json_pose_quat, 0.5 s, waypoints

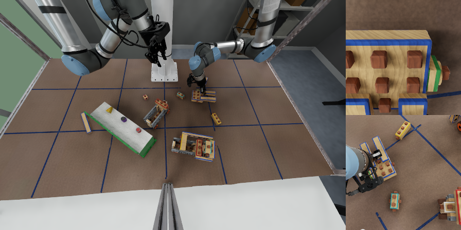R 336 -10 395, 7 35 -93, 81 -57 -15, 54. L 319 339 89, 9 48 -87, -98 20 1, 31. Camera 857 1 809, -41 7 -91, 6 100 5
{"right": {"position": [0.336, -0.010, 0.395], "rotation": [0.144, -0.878, -0.443, -0.112], "gripper": 0.054}, "left": {"position": [0.319, 0.339, 0.089], "rotation": [0.194, -0.613, 0.748, 0.162], "gripper": 0.031}}

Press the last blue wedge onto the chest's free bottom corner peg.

{"right": {"rotation": [0.144, -0.877, -0.444, -0.112]}, "left": {"position": [0.319, 0.337, 0.082], "rotation": [0.192, -0.614, 0.748, 0.162], "gripper": 0.000}}
